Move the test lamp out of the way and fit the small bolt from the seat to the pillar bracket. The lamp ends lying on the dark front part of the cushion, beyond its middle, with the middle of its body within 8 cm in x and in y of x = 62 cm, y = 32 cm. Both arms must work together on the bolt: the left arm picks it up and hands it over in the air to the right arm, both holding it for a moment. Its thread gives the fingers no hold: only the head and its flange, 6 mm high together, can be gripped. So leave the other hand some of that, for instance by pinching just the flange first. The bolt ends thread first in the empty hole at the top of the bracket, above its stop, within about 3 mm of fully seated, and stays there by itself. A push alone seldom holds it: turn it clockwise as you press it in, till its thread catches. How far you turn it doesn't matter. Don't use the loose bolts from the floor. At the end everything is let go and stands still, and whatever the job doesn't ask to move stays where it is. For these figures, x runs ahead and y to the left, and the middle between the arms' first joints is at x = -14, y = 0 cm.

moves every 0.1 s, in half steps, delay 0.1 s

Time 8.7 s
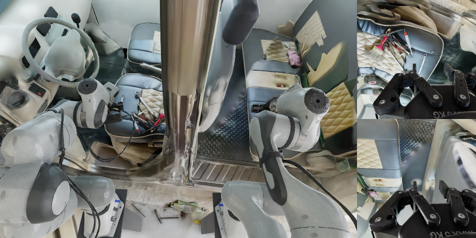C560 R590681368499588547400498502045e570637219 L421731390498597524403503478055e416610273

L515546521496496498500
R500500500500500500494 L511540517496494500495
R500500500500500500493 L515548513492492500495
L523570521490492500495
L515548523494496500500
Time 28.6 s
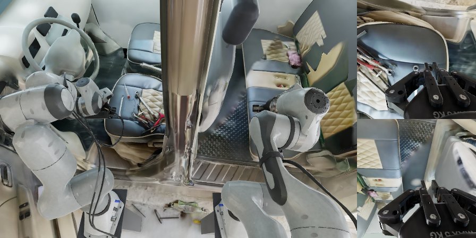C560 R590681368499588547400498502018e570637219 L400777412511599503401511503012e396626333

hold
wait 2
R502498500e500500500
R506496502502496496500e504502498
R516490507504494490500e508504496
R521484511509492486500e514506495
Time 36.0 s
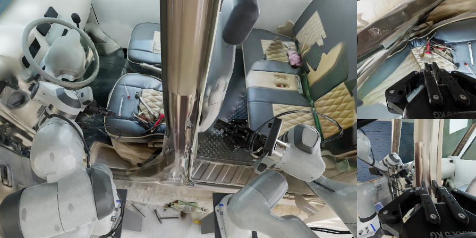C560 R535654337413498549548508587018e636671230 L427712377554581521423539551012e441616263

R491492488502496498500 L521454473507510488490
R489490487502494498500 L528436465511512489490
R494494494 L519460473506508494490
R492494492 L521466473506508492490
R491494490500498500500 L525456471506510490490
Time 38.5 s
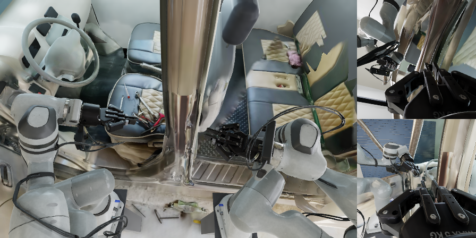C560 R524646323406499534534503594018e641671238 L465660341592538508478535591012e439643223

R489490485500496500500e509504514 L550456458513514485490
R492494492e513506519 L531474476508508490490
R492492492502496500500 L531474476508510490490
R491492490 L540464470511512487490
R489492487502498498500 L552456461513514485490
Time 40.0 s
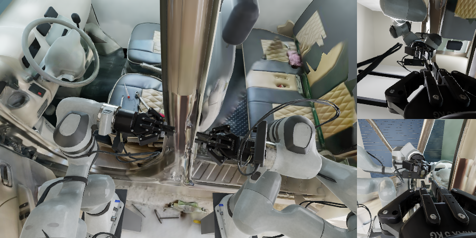C560 R515642318404500526526500596018e646668248 L500641321598506481519508598012e426648216

R494500504 L538500494506508490490e481472513
R492502502 L530498497506506492490e481476513
R492500502 L524500495504504494490
R492500502 L518498499504504496490
R494498502 L516498501
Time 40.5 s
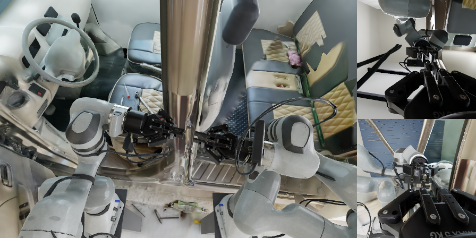C560 R514642318404500527527500596018e646668249 L507641320597502476524503597012e423644218

R494498502 L516498499504504496490
R496498500 L518498497504504496490
R496498500 L518500497502504496490
R496498500 L512498499
L504500500e490494503
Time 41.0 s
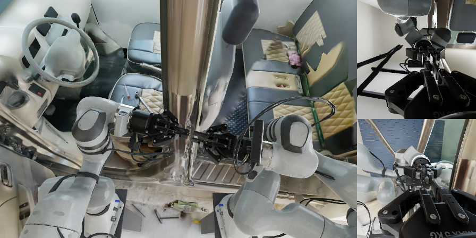C560 R514642318404500527527500596018e646667250 L511641319596500473527501596012e423641220

Le490496502
hold
hold
hold
hold
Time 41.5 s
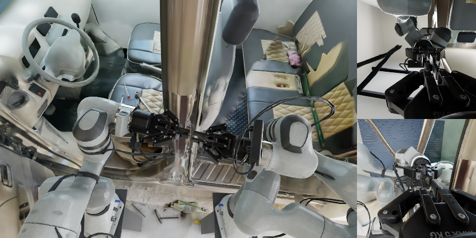C560 R513642318404500527527500596018e647667251 L511641319596500473527500596012e422641220

R496500504
R492498506
R490498503
R490496503
R494498504
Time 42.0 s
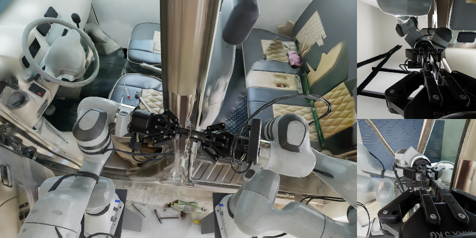C560 R511641319404500527527500596018e647666252 L511641319596500473527500596012e422641220

R494500502
hold
hold
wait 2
R498500500500500500482
R498500500500500500482
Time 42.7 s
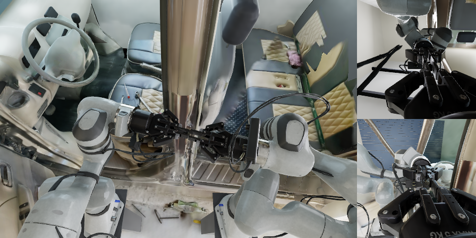C560 R511641320404500527527500596014e647665253 L511641319596500473527500596012e422641220

R496500498500498500486
R498500500500500500491
R498500500500500500491
R498500500500500500491
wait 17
L502500498500500500523
L502500498500500500523
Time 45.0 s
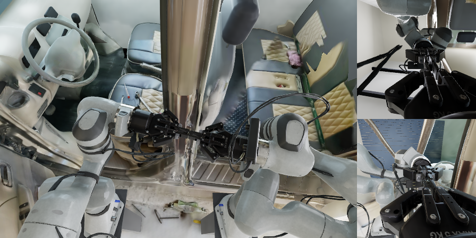C560 R511641319404500527527500596010e647665253 L511641319596500473527500596012e422641220

L502500498500500500522
R498502498 L502500500500500500513
L500498504
R504500502 L498498502
R504500502 L498498502
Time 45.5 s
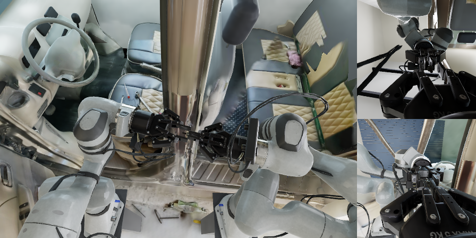C560 R510641319404500527527500596010e647665254 L511641319596500472528500596035e422641220

R504500502 L498496502
R504500502 L498498502
R504500502 L498498502
L496498502
L496498502
R522504497 L486498505
R540506494502500500491 L474498509
R542522508518502495491 L453500512
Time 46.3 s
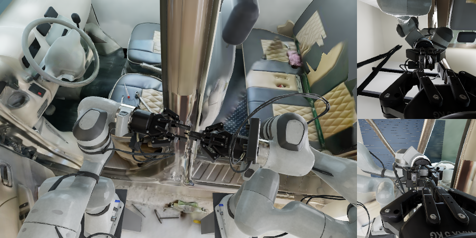C560 R513642319404500526526500596010e648666254 L510641319596500473527500596035e422640221

R529540523530504492491 L443500515
R512550533532500492491 L439500517
R512544533534500494491 L439500515
R516544533534500492491e509522510 L464500508e492490508
R518546533533504490491e500516496 L486500501e490496502
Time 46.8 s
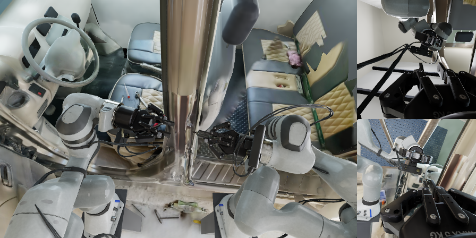C560 R520653327404500528527467590009e650677254 L496641323596500473527500596035e423638223

R520550535533504490491
R518548533534502492491
R512542535532500494491e507514514 L496498502
R506542536532502492491e503496512 L496498502
R503526522518502493491
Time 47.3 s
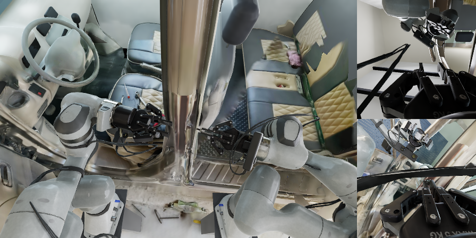C560 R524665336405499531525438574009e651681256 L497641323596500473527500596035e422637223

R501518520516502497491
R501518524522502495491
R499524528520500495491
R495512514510498497491
R495508514506500496491
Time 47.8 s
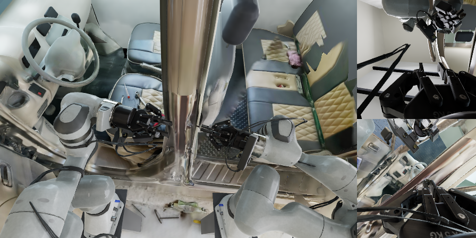C560 R524670341405499532522427564009e652681259 L496640323596500473527500596035e422637223

R499508514510502497491e500488506
R499512516510502497491
R497508512508500498491
R495506512508500498491
R497506512510500498491
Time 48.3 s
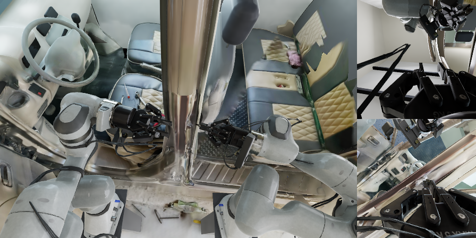C560 R524672345405499533520421557009e653679262 L496640323596500473527500596035e422637223

R497508512510500498491e502490510
R498504508e498482502
hold
hold
hold
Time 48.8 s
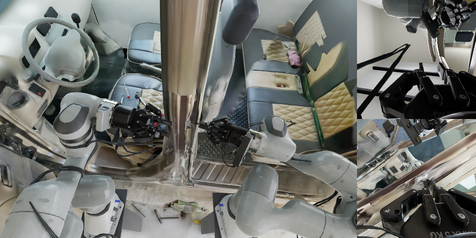C560 R524674346405499533520418554009e653678265 L496640323596500473527500596035e422637223

hold
R490498502
R480500503
R472502507
R472500507
R484500505
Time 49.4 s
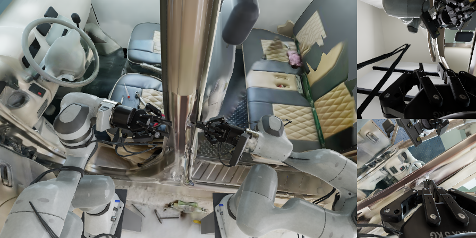C560 R519674347405499533520418554009e654678268 L496640323596500473527500596035e422637223

R490500503
R492500506
R490500505
R488500503
R490500503
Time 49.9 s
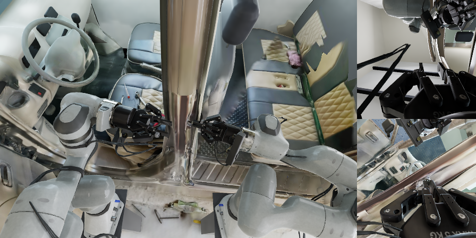C560 R517673348405499533520418554009e655679272 L496640323596500473527500596035e422637223

R492500504
R490500503
R490500503
R490500505
R490500505
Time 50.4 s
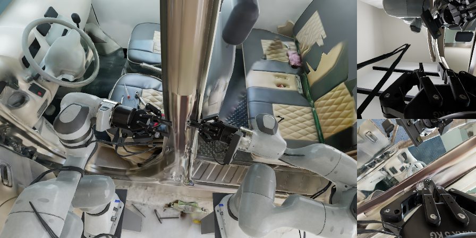C560 R515674348405499533520418554009e655679274 L496640323596500473527500596035e422637223

R492500504
R492500504
R492500504
R492500504
R492500504
R492500504
R492500504
R492500504
R492500504
R492500504
R492500504
R492500504
R492500504
R492500504490500503491
R492500504482500507491
R492500504480500507491
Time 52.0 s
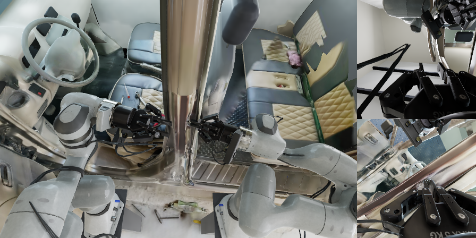C560 R515674348405498532522422559009e655679275 L496640323596500473527500596035e422637223

R490500503480500507491
R490500503478502507491
R490500503478502507491
R490500505480500505491
R490500505480500505491
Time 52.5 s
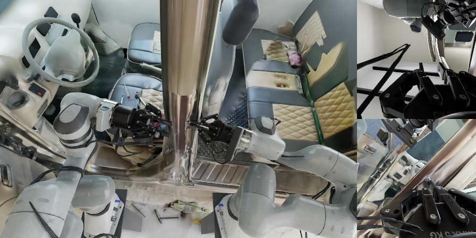C560 R515674348406498533527436572009e655679274 L496640323596500473527500596035e422637223

R490500505478500507491
R488500505478500507491
R488500505480500505491
R488500505478500505491
R488500505478500505491
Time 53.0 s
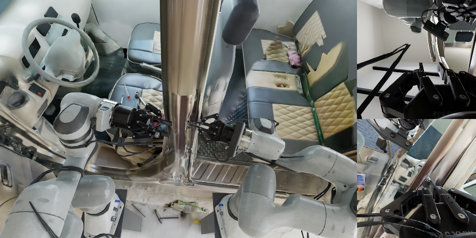C560 R515674348405498532530455584009e655678274 L496640323596500473527500596035e422637223

R488500505480502507491
R486500505478502507491
R486500505478500505491
R486500505480500505491
R486500505480500505491
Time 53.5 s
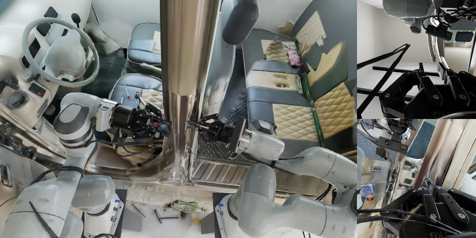C560 R515674348405498533532474591009e654677273 L496640323596500473527500596035e422637223

R488500505478500505491
R488500505478500505491
R488500505478500505491e501498516
R488500505480500505491
R488500505480500505491
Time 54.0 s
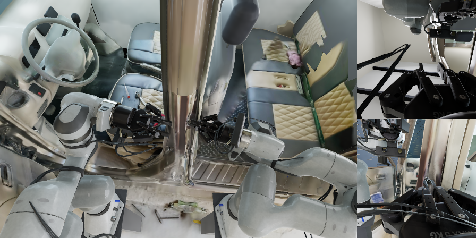C560 R515674348406498533533495594009e654675273 L496640323596500473527500596035e422637223

R488500505478500507491
R490500505478500507491
R490500505480500505491
R490500505480500505491
R490500505478500505491
